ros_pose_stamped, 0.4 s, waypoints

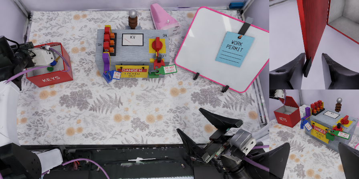R 104 -139 339, 78 61 14, 62 -79 -1, 87. L 401 455 225, 73 15 -66, -65 -13 -75, 28. Camera 22 27 893, 31 -1 -95, -3 -100 0
right_pose: {position: {x: 0.1039, y: -0.1385, z: 0.3390}, orientation: {x: -0.620, y: -0.211, z: -0.713, w: 0.250}}
right_gripper: {position: 0.0874}
left_pose: {position: {x: 0.4007, y: 0.4548, z: 0.2253}, orientation: {x: -0.706, y: 0.577, z: -0.260, w: 0.318}}
left_gripper: {position: 0.0281}

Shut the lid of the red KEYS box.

right_gripper: {position: 0.0880}
left_pose: {position: {x: 0.3667, y: 0.4495, z: 0.2093}, orientation: {x: -0.678, y: 0.551, z: -0.310, w: 0.375}}
left_gripper: {position: 0.0273}
